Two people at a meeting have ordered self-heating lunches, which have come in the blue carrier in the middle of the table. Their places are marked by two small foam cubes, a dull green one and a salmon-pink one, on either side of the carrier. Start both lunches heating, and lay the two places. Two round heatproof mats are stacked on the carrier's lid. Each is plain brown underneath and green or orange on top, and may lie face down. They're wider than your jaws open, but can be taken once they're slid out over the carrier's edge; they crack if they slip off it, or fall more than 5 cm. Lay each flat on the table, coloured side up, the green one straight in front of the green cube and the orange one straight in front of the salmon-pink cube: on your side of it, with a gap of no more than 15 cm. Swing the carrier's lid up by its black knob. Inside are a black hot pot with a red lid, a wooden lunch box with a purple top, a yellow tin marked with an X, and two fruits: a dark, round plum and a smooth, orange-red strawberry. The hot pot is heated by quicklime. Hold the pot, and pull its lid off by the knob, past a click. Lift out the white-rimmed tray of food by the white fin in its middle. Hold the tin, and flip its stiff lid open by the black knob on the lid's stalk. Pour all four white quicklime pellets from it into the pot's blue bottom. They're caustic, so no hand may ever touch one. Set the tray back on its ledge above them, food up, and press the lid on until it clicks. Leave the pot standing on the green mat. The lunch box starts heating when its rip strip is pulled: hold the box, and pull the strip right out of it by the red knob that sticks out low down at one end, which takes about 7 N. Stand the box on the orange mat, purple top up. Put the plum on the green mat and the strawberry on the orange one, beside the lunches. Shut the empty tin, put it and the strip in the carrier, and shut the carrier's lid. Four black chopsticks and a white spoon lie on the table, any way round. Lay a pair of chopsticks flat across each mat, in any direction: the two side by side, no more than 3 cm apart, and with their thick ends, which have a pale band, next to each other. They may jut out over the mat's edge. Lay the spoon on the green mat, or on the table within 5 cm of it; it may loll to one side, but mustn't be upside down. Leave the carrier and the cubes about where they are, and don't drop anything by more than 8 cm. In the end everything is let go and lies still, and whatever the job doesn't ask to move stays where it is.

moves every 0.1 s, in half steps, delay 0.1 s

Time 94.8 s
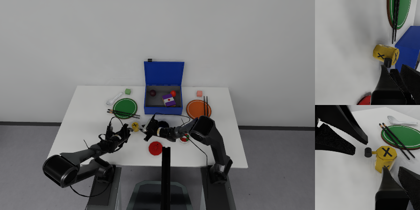C556 R476736360420546539544499590021 L461732353531569566531427562031

L514524524
L510520524
L507510519
L504504514
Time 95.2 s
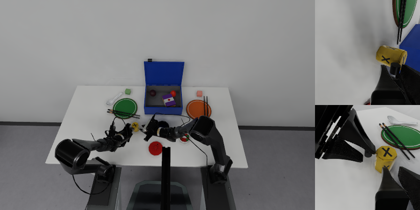C556 R476736360420546539544499590021 L462736356531569565530428562031

L501500509
L500500507
L501500506
L500500507
